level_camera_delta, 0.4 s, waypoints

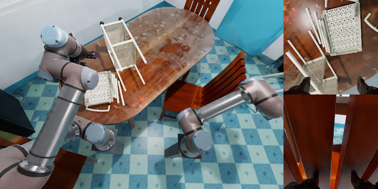R 763 1155 588, -79 50 35, 40 0 91, 64. L -290 592 542, 4 87 49, -100 2 4, 88. Camera 1021, 1 89 46, 100 -2 0

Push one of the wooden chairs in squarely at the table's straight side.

R477497498500500500499
